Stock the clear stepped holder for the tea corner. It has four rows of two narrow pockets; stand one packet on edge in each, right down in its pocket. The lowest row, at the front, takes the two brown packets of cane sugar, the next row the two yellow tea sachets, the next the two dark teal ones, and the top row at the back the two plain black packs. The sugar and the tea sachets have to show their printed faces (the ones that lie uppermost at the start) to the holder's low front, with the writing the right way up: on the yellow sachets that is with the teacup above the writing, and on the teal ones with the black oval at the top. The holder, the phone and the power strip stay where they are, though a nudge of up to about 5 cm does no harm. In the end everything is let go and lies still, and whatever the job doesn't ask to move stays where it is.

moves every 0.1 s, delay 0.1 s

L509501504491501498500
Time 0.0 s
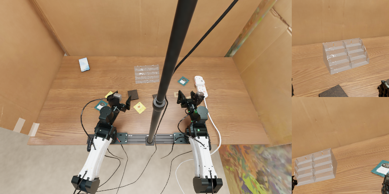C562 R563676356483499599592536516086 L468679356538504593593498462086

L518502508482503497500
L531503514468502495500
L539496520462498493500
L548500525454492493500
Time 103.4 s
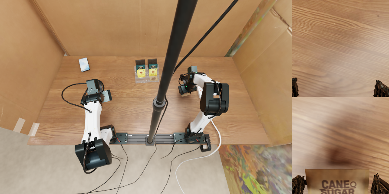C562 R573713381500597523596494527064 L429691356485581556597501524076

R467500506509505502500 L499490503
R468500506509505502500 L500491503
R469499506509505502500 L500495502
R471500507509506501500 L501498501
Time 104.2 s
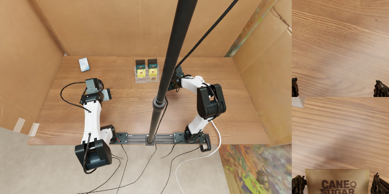C562 R549707391495587549596491526064 L429689357485580558597501524076

R470501515510506501500
R471502515509506501500
R472503515509506501500
R472501517510507502500
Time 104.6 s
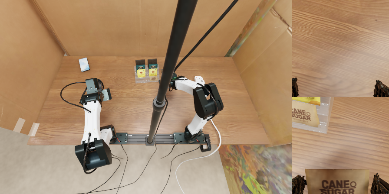C562 R536704396493579561596489525064 L429689357485580558597500524076

R471501517511507502500
R471501516511507502500
R471502516511507502500
R472502516511507502500
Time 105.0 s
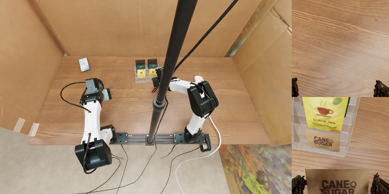C562 R525702400491570571597489522064 L429689357485580558597500524076

R472502517511507502500
R472502517511507502500
R472503516511507503500
R471504516511507503500
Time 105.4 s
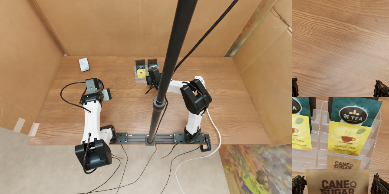C562 R512699406490557581598490519064 L429689357485580558597500524076

R471506515511507504500
R471508515511507504500
R472510514511507505500
R473515514510508506500
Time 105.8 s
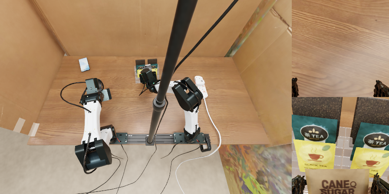C562 R500697411489544589599493516064 L429688357485580558597500524076

R473521513509508508500
R482527510506507507500
R491532507503506505500
R500530504501506502500
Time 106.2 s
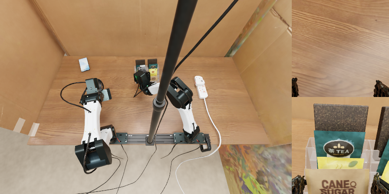C562 R492700414489535593599499512064 L429688357485580558597500524076

R503527501501505501500
R503524499500504501500
R503525497
R504526496498503499500
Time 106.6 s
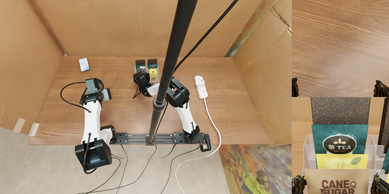C562 R491703415490532594599501510064 L429688357485580558597500524076

R504525496498502499500
R505523497498502499500
R505523496497502498500
R505525496497502498500
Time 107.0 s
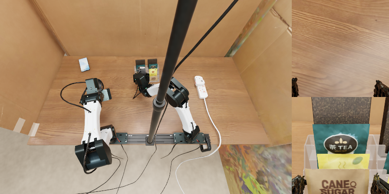C562 R491703415490531595599502510064 L429688357485580558597500524076

R505524496497502498500
R505521496497502498500
R504514497
R502506498
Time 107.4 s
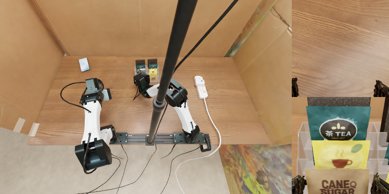C562 R492708414492533594600500509064 L429688357485580558597500524076

R501502499
hold
hold
hold
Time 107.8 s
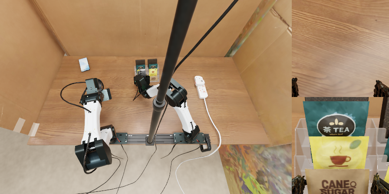C562 R492709414493533594600500508064 L429688357485580558597500524076

R501506499
R501512498
R501517498
R500519498
R500517498
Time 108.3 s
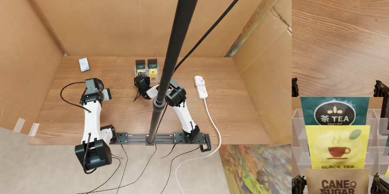C562 R493714413493534594600500508064 L429688357485580558597500524076

R500515498
R500510498
R499508498
R499507498
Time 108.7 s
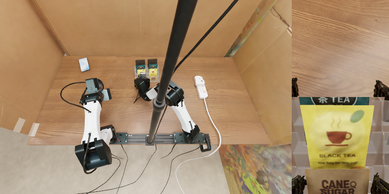C562 R493717413493533594600500507064 L429688357485580558597500524076

R499507498
R499508498498499500514
R500508498498499499506
R499501499499499500500
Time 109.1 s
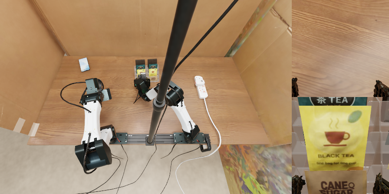C562 R493717413494532595600500506073 L429688357485580558597500524076

R497493500500498501500
R498489492
R498485485
R499479471499498501500
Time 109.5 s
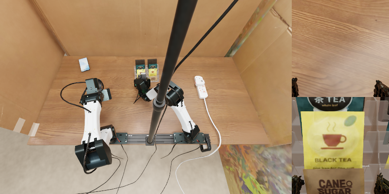C562 R493717411494533594600500507071 L429688357485580558597500524076

R500472462
R501459453500500503500
R502442451503502505500
R501437463506503507500
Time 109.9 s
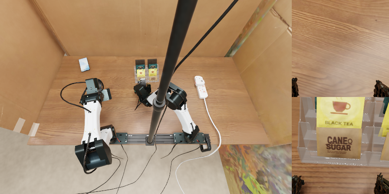C562 R493715394492540591599494511071 L429688357485580558597500524076

R502443475507504508500
R505462489505505506500
R506474497504504504500
R504478502504503504500
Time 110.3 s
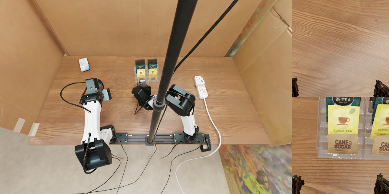C562 R493706387491537592599498510071 L429688357485580558597500524076

R503478503504502504500
R501477503504502504500
R501477503504502504500
R500479503504502504500
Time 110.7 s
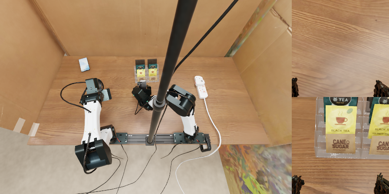C562 R493705386492537593600498509071 L429688357485580558597500524076

R500486502502501502500
R500494502
R499497501
R499498501
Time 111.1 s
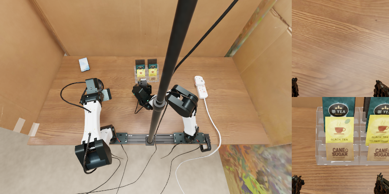C562 R494701387493534594600500508071 L429688357485580558597500524076

R499498501
R499497502
R499497502
R498498501
R498498501
R498498501
R498498501
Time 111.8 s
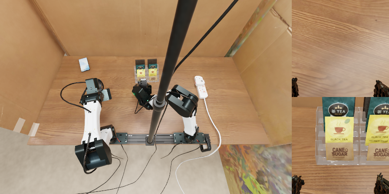C562 R494701387493534594600500508071 L429688357485580558597500524076

hold
hold
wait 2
R498495513498500501500
R496489526495500502500
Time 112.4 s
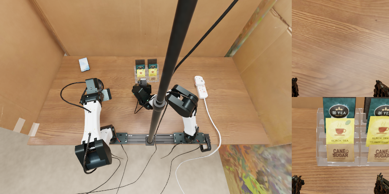C562 R493701387493535594600500508071 L429688357485580558597500524076

R494490545487500501500
R495498558480500500500
R493502562478499502500
R490512559477498502500
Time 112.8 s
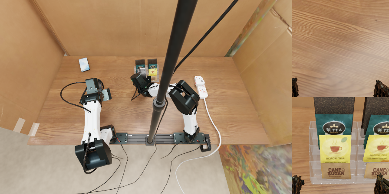C562 R494693403497548588600498505071 L429688357485580558597500524076

R489524541483496502500
R488529528490496503500
R491535515493496501500
R493537511494497499500
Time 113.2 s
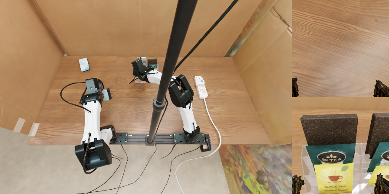C562 R493692417495559581600502505071 L429688357485580558597500524076

R497532508495498498500
R499526506496499498500
R500521503497499498500
R500520502497499498500
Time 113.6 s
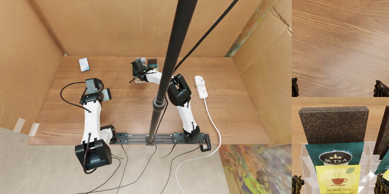C562 R491696419494561579600503506071 L429688357485580558597500524076

R500521502497499497500
R501521502497499497500
R501519501497499498500
R501512501
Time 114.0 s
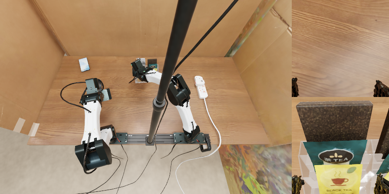C562 R491700420494562578600501506071 L429688357485580558597500524076

R501505500
R500502500
hold
R500502499
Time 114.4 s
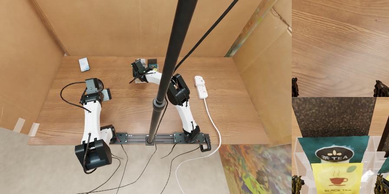C562 R491701420494563578600501507071 L429688357485580558597500524076

R500502499
R500502499
R501502499
R501502499
R501502499
R501502499
R501502499
R500507502499500499500
R500511505
R500512509
R499507512
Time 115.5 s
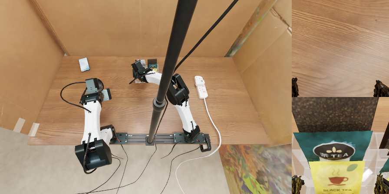C562 R492705420495565576600500507071 L429688357485580558597500524076

R498500514
R496494514
R496493511
R497494509
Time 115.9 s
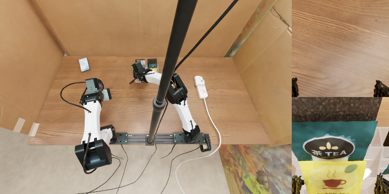C562 R492707422495564576600499507071 L429688357485580558597500524076

R497495507501500501490
R497495506501500501490
R497495505501500501495
R497496504
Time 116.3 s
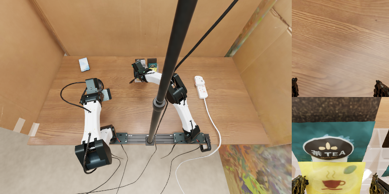C562 R492707424495564577600500506062 L429688357485580558597500524076

R498496503
R499497502
R500497501
R500498501
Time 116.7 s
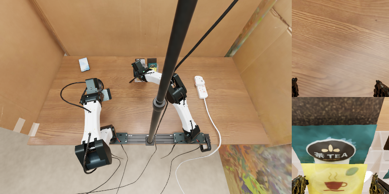C562 R491706424494563577600501507062 L429688357485580558597500524076

hold
hold
R500495495502500499500
R500491491504499499500
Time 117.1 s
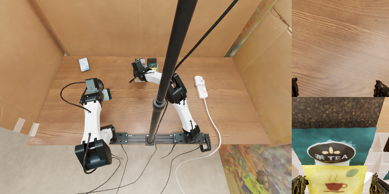C562 R491706425494563577600501507062 L429688357485580558597500524076

R501489490509500500500
R504487489513500500500
R504485487516501500500
R504483486517501500500
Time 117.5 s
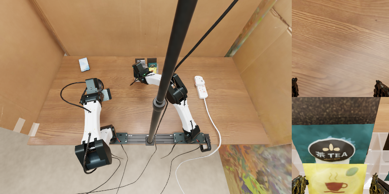C562 R491706425493555583600502507062 L429688357485580558597500524076

R504489486517501498500
R505495485516501497500
R506493488515502497500
R505492490513502498500
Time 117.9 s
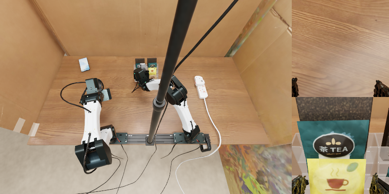C562 R491706423491538592600503508062 L429688357485580558597500524076

R504493494509502498500
R504499495505501497500
R503505494502501497500
R503509493500501497500
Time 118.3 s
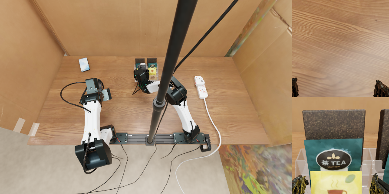C562 R491701423492525596600503508062 L429688357485580558597500524076

R503512492499501497500
R503511492
R503510492
R503510492
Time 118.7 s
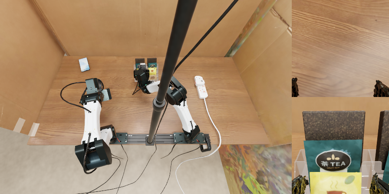C562 R492702423492525596600502507062 L429688357485580558597500524076

R501507493
R500503496
R499501498
hold
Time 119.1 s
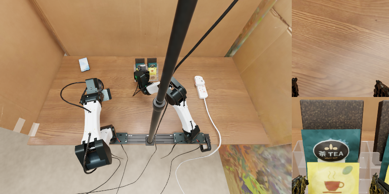C562 R492704422493526596600501507062 L429688357485580558597500524076

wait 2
R496488504493500502509
R492476508487500503509
R489473512482501505505
R486466516483502510500
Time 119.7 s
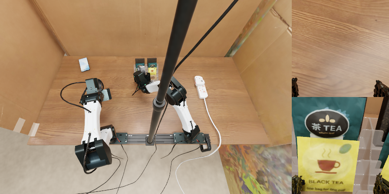C562 R493710420498544590599491507069 L429688357485580558597500524076

R487470515488502511500
R491479515492502511500
R495490513496501509500
R498498511498501507500
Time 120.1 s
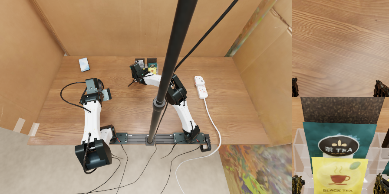C562 R490704422497557582600495507069 L429688357485580558597500524076

R499500509499501505500
R499495509500501505500
R499491509500501505500
R499489509501501505500
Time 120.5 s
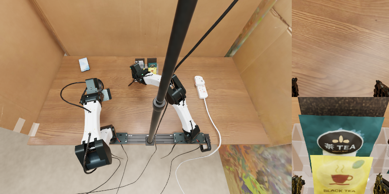C562 R489707423496558581600496507069 L429688357485580558597500524076

R500489509501502505500
R500490509501502504500
R500492507501501504500
R500496504
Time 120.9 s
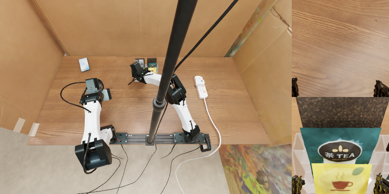C562 R489704424496557582600499506069 L429688357485580558597500524076

hold
hold
hold
hold
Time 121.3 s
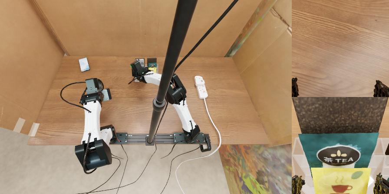C562 R489704425495558582600501506069 L429688357485580558597500524076

hold
R501500502
R502500503
R502501504
R502502504
R500501503
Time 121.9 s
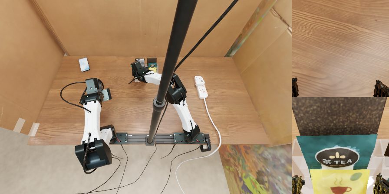C562 R490704426495558582600501506069 L429688357485580558597500524076

R499500502
R499499502
R499499502
R499499502
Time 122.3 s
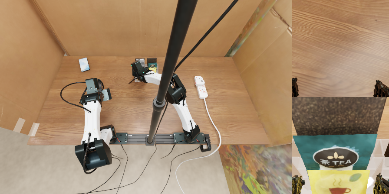C562 R490705426495558582600501506069 L429688357485580558597500524076

hold
hold
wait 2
R500501502499500499500
R500502503
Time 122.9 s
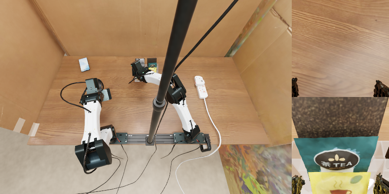C562 R490704426495557582600501506069 L429688357485580558597500524076

R501503503
R501505502
R502505501
R502505500
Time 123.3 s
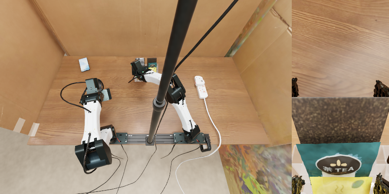C562 R489704428495557582600502505069 L429688357485580558597500524076

R502505499499500498491
R502505499499500498491
R502505498499500498495
R501505498
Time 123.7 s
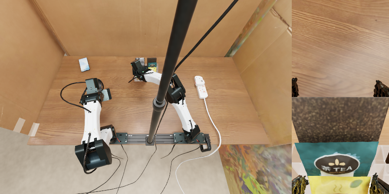C562 R489704428495557582600501506062 L429688357485580558597500524076

R501505498
R501505498
R501505498
R501504498
R501504498
R501504499
R501503499
R501503499
R501503499
R500502499
R500502499
R500502499
R500502499
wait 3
R500501500499500500507
R500501500499500500507
R500501500500500500505
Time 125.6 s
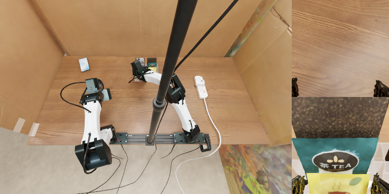C562 R490705428496558581600499505066 L429688357485580558597500524076

R499496501
R499496501
R499497501
R499496501
R499496501
R499497501
R499497501
R499497500
R500497500
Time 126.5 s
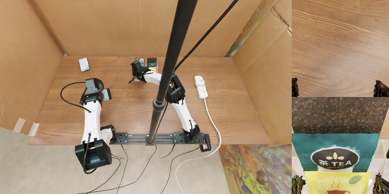C562 R490706428496558581600499505068 L429688357485580558597500524076

R500498500
R500498500
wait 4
R500499500500500501493
R500499500500500501493
hold
hold
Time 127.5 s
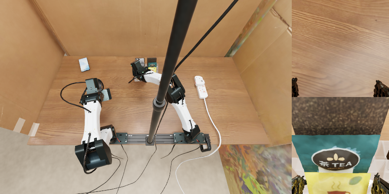C562 R490706428496558582600500505065 L429688357485580558597500524076

hold
R500499499500500500507
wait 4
R502501497501500499500
R504502495502501498500
R502496493507500499500
R501490491511500499500
R502489490514500498500
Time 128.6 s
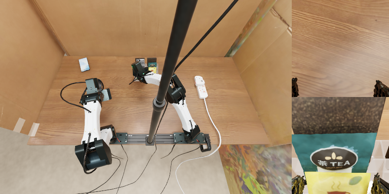C562 R490706428495552585600503505065 L429688357485580558597500524076

R502488490516501496500
R502496491516501495500
R503505491515501494500
R503504495513501494500
